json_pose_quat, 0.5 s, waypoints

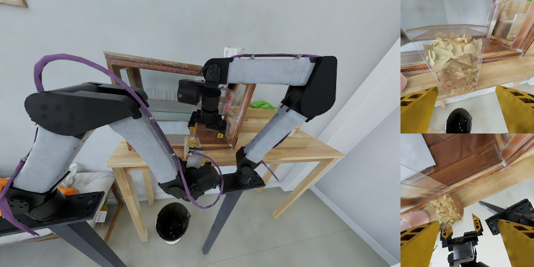R 137 -168 172, 33 -18 -93, -47 -88 1, 92. L 113 -121 35, 94 -28 -21, -29 -96 -1, 92. Camera -246 -9 409, 81 -28 -52, -24 -96 13
{"right": {"position": [0.137, -0.168, 0.172], "rotation": [0.049, 0.953, -0.237, 0.183], "gripper": 0.092}, "left": {"position": [0.113, -0.121, 0.035], "rotation": [0.090, 0.769, -0.116, 0.622], "gripper": 0.092}}

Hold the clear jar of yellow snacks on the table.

{"right": {"gripper": 0.093}, "left": {"position": [0.145, -0.119, 0.029], "rotation": [0.052, 0.759, -0.065, 0.646], "gripper": 0.093}}
